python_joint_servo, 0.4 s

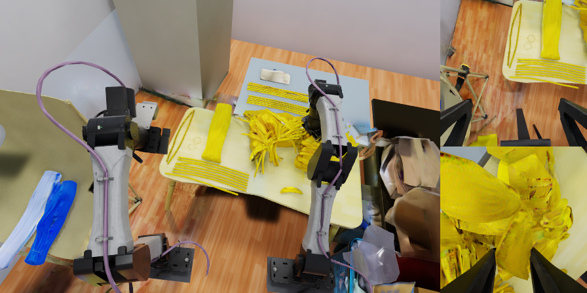R joints -2 147 146 -90 16 57, 481 -294 108, -3 -27 -96, -85 -49 17, 35. L joints 12 73 90 -78 7 12, 274 267 316, 49 -2 -87, -4 -100 0, 90. Camera -84 42 919, 51 3 -86, 10 -100 2
right.servo_j([-0.037, 2.571, 2.546, -1.569, 0.275, 0.995])
right.gripper.move(0.035)
left.servo_j([0.206, 1.281, 1.572, -1.368, 0.118, 0.211])
left.gripper.move(0.090)

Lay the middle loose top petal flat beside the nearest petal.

right.servo_j([-0.043, 2.313, 2.127, -1.385, 0.267, 0.998])
right.gripper.move(0.024)
